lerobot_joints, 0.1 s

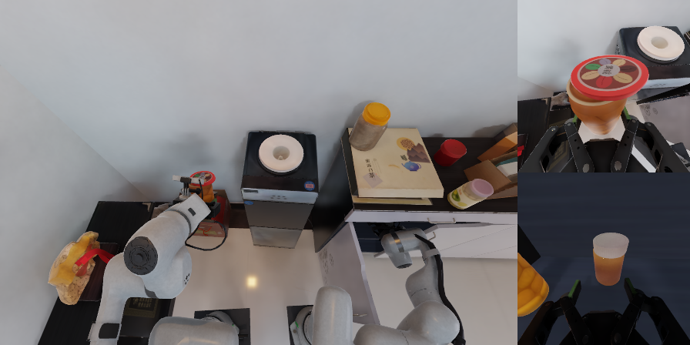R joints 75 -99 -120 -94 51 167 -154, 540 -664 43, 96 0 -29, 1 -100 1, 86. L joints -9 -63 6 -158 3 137 6, 390 176 612, 66 -10 -75, -16 -99 0, 75. Camera 75 -20 1305, 51 1 -86, -4 -100 -4
{"right_j1.pos": 75.0, "right_j2.pos": -98.5, "right_j3.pos": -120.2, "right_j4.pos": -93.5, "right_j5.pos": 51.4, "right_j6.pos": 166.7, "right_j7.pos": -154.4, "right_grip.pos": 100, "left_j1.pos": -8.8, "left_j2.pos": -62.6, "left_j3.pos": 5.9, "left_j4.pos": -157.8, "left_j5.pos": 2.7, "left_j6.pos": 137.0, "left_j7.pos": 5.9, "left_grip.pos": 88}

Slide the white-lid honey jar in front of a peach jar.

{"right_j1.pos": 80.3, "right_j2.pos": -100.4, "right_j3.pos": -119.8, "right_j4.pos": -87.4, "right_j5.pos": 54.6, "right_j6.pos": 166.6, "right_j7.pos": -155.6, "right_grip.pos": 100, "left_j1.pos": -8.8, "left_j2.pos": -62.6, "left_j3.pos": 5.9, "left_j4.pos": -157.8, "left_j5.pos": 2.7, "left_j6.pos": 137.0, "left_j7.pos": 5.9, "left_grip.pos": 40}
